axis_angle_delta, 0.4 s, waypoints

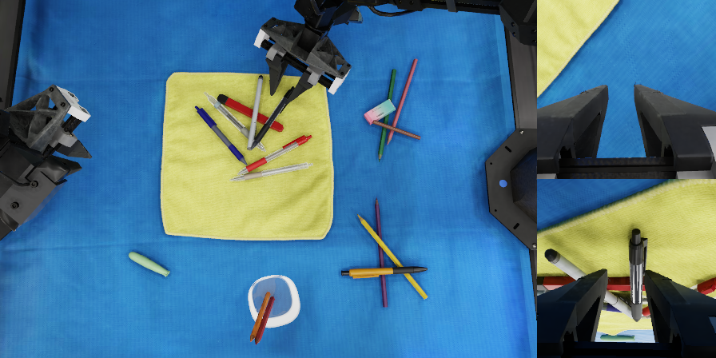R 165 -32 32, -42 30 -85, -55 -84 -3, 25. L 3 253 166, 0 -37 -93, -68 68 -27, 17. Camera -162 4 791, 22 -1 -98, 1 -100 2

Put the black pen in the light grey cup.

right position: -0.4 -0.4 -1.2; rotation: -0.69 0.49 0.54 1.4; gripper: 2.6
left gripper: 1.7
